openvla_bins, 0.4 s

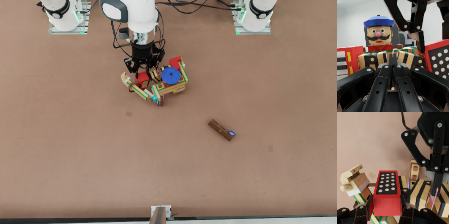R -111 -159 941, -9 58 81, 91 -28 31, 45. L -52 -198 981, 33 78 -53, -94 35 -6, 1. Camera 1050, 2 -32 -95

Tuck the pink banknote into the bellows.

131 126 126 127 124 129 11 129 127 128 125 121 130 1
